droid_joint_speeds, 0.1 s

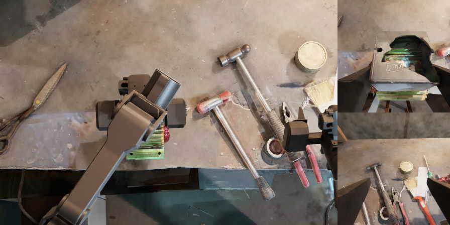R joints 0 69 73 -44 -1 1, 349 -309 276, 77 1 -63, 0 -100 -3, 86. L joints -37 123 123 -75 -12 -34, 396 58 154, 32 2 -95, -2 -100 -3, 75. Camera 153 11 1362, 19 -1 -98, -6 -100 0

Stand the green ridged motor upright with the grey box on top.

[0.00, 0.00, 0.00, 0.00, 0.00, 0.00, 0.00, -0.01, -0.01, -0.02, 0.00, -0.01, -0.01, 0.58]
